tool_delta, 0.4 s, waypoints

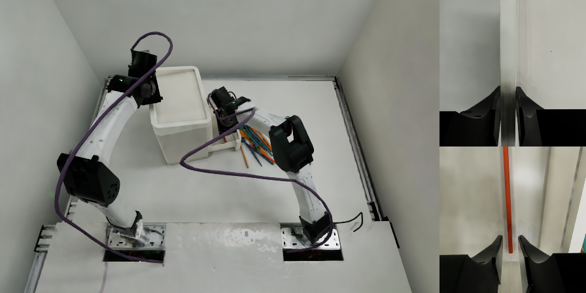R 23 910 592, -14 91 39, 97 5 25, 17. L -239 687 591, -17 70 69, 97 0 24, 15. Camera 950, 0 87 50, 100 0 0

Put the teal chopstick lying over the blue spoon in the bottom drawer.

R537527425501502500499 L496499506501498499485
